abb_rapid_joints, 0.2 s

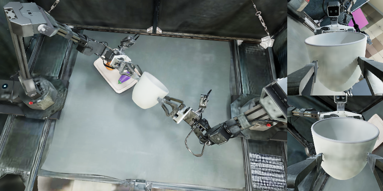R joints 30 18 48 69 -83 35, -1 -58 154, 62 79 3, 46 -33 -83, 66. L joints 40 23 38 -108 82 94, 75 36 158, -54 -84 5, -43 32 84, 65. Camera -270 -2 846, 37 3 -93, 10 -100 1
T_ROB_R: MoveAbsJ [30.0,18.2,48.1,69.2,-83.3,34.9], vmax, fine, tool0;
T_ROB_R: g_MoveTo 66.2;
T_ROB_L: MoveAbsJ [39.5,22.8,38.3,-107.6,82.3,94.3], vmax, fine, tool0;
T_ROB_L: g_MoveTo 65.2;

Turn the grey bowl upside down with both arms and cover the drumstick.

T_ROB_R: MoveAbsJ [23.9,20.0,42.2,69.9,-83.3,42.2], vmax, fine, tool0;
T_ROB_L: MoveAbsJ [40.3,21.0,41.4,-106.7,83.3,85.2], vmax, fine, tool0;
T_ROB_L: g_MoveTo 63.7;
